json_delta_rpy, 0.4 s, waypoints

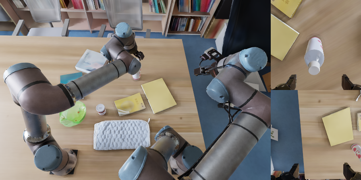R 376 -417 415, 47 2 -88, -2 100 1, 88. L 629 -65 259, 31 -21 -93, 56 83 0, 88. Camera -88 -49 1037, 50 -2 -86, 0 -100 2

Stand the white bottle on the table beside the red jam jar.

{"left": {"position": {"x": 1.2, "y": -18.4, "z": -12.3}, "rotation": {"roll": 0.2, "pitch": 0.1, "yaw": -1.2}}}
